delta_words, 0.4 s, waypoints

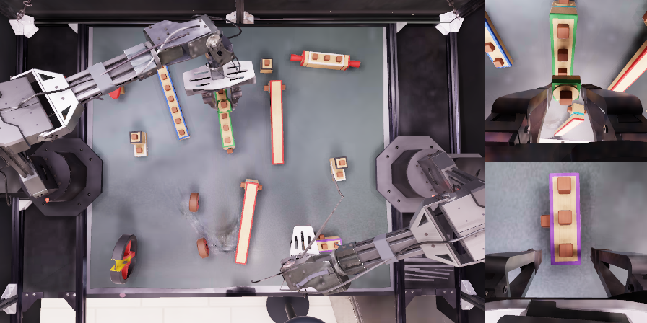R 183 816 -193, 36 93 2, 7 0 -100, 52. L -38 727 166, 7 93 -37, 98 0 18, 30. Camera 846, 1 100 4, 100 -1 0

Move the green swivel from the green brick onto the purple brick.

R right 7 down 13 tipright 1 open 1 L right 0 close 30
